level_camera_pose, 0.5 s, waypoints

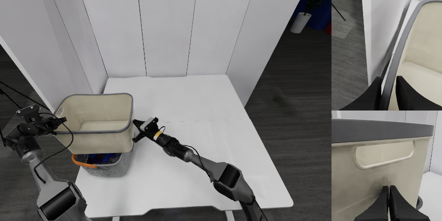R -148 637 512, -79 0 61, 61 1 79, 0. L -510 583 463, -20 64 74, 92 -13 36, 16. Camera 968, 0 73 68, 100 0 0
R463659378421500561561501579000 L372646366480564574592487536016

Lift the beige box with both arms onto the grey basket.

R463660377421502561561500579000 L374644367481563576593486535000
